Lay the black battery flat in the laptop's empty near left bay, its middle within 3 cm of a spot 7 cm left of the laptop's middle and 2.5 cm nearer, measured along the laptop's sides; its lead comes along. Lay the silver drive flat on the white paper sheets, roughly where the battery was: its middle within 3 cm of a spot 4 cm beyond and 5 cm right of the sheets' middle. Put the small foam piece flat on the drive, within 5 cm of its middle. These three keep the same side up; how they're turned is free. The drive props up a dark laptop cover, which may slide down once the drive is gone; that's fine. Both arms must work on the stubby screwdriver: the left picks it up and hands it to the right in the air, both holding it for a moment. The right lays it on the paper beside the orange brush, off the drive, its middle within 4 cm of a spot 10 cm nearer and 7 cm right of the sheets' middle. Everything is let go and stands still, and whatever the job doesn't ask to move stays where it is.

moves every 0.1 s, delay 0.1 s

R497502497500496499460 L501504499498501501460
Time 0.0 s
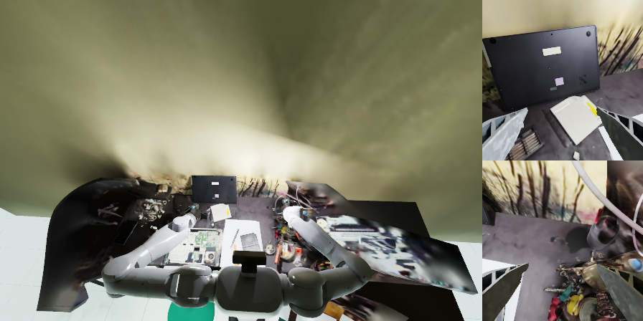C548 R556778394494581559600501510078e612734297 L436780400527557577595498468079e382707291

R494503494499491499460 L502508498496502502460
R490507487498483498460 L504515498494504503462
R488509483498478496460 L505520498491505505481
R487512480497476495468e509479498 L506523497490506505493
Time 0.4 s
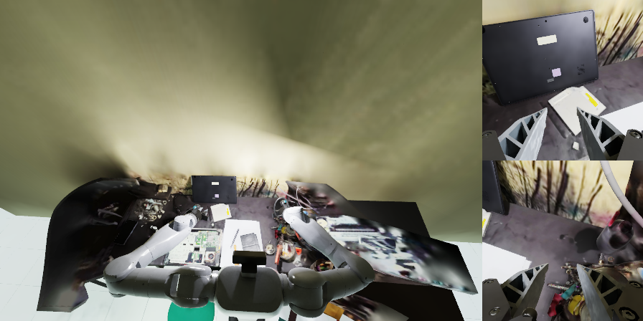C548 R551779391484581556596499529023e613732296 L437786398528565571593500464031e382711292

R485512480497475496487e508477501 L508522498490506505500
R490508483498475495500 L507523498490505505500
R489508483498474495500 L509523498490506504500
R487509482498474496500 L508524497489506505500
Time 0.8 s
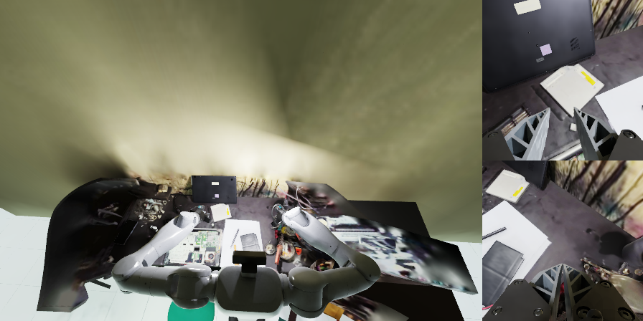C548 R544784382469585543577496563000e616725296 L439796396527578557590502456027e384720296

R486509483497475496500 L507524497489506505500
R486509483498475496500 L508523497490506505500
R483507484499474497500e496488519 L507524497490506505500
R483508483498474496500e494488522 L509524497489506505500
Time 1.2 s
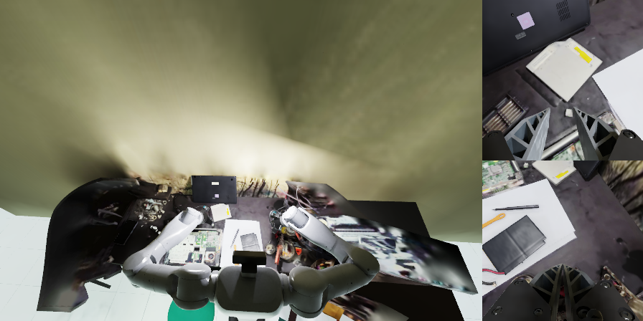C548 R537789374460588526547495588000e615722301 L441807393524588541585502447027e389729302

R484506486499474495500 L508524498489506505500
R482506485498474496500 L508523499492505504500e510503523
R482508483498474497500 L504522499494503503500e508500520
R483508485498475497500 L501519500497502502500
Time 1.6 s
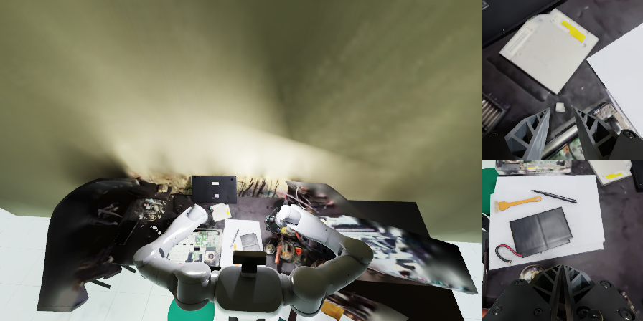C548 R530792366459591506509497600000e612719310 L444817391520594527580500441027e393733310

R484508485498477497500 L501518501
R487505491499484498500 L501513500
R492503494499490498500 L500509499
R497501498500496499500 L500504499e500495505
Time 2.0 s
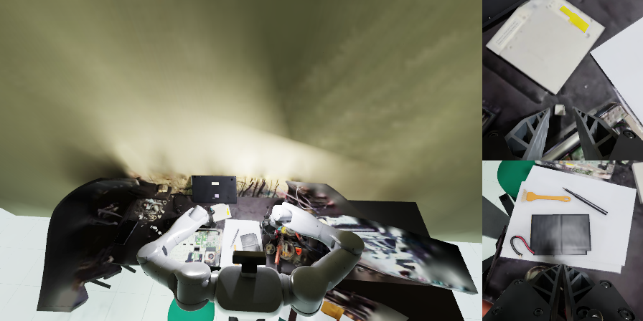C548 R525795361463593493481500598000e608719317 L444823392519595525580500440027e395734313

L500502499e499494504
L498499501
hold
hold
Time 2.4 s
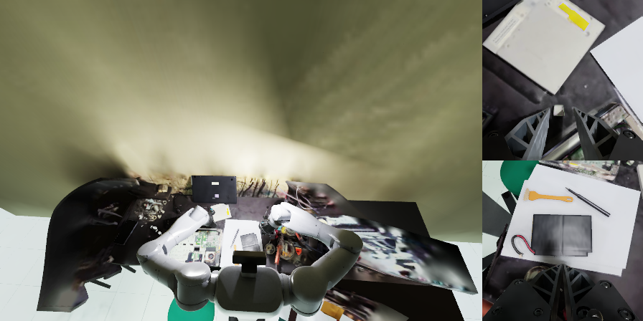C548 R524795361463593492479500598000e607719318 L444824392519595525580500440027e395733314

hold
L499503501
L499505501
L499505500
L500505500
L500507500e501497506
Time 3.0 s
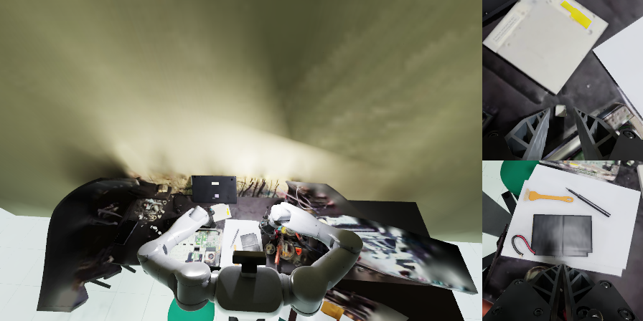C548 R524795360463593492479500598000e607719318 L444825392519595525580500440027e396733314

L500507500e501495507
L498505501
L498506502
L500505501
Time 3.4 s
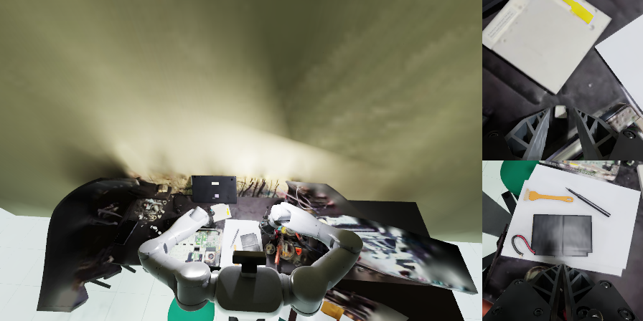C548 R524795360463593492479500598000e607719318 L444827392519595525580500440027e396732316

L501504500
L501503500
L500504499
L500504499e501495505
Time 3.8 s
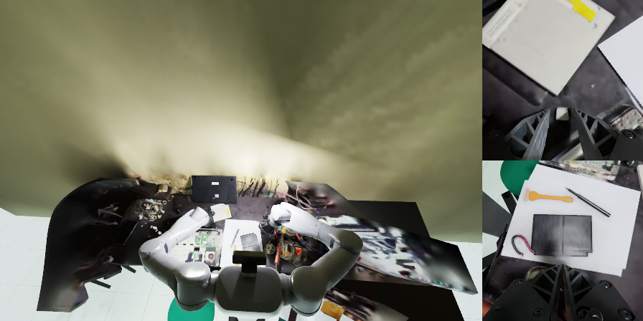C548 R524795360463593492479500598000e607719318 L444829392519595525580500440027e396732316

L500504499e501495506
L498502501
L500500500
hold
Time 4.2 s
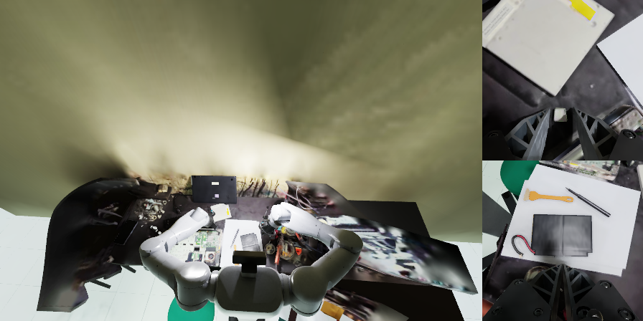C548 R524795360463593492479500598000e607719318 L444829392519595525580500440027e396731317

hold
hold
L500500500500500500482
L500500500500500500482
